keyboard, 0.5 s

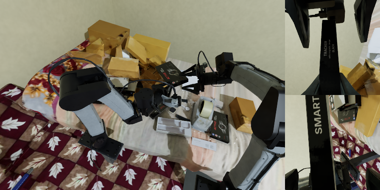R 201 442 457, -91 36 23, 31 93 -20, 81. L 136 452 439, 67 -8 74, 26 95 -14, 19. Camera 755, 1 77 64, 100 -1 0

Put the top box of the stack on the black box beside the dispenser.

R> x1 L> f1 x19
